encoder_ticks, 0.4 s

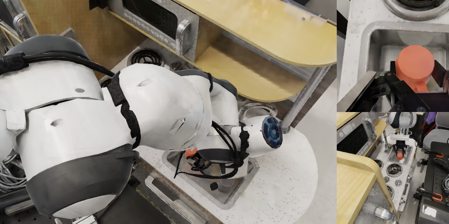R joints -30 66 7 -85 19 131 41, 567 -171 19, -9 47 -88, 99 14 -3, 55. Camera 239 -364 913, 37 34 -87, 68 -74 0
1705,2804,2123,1084,2267,3543,2509,55

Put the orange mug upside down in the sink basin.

1669,2930,2150,1232,2282,3467,2477,15
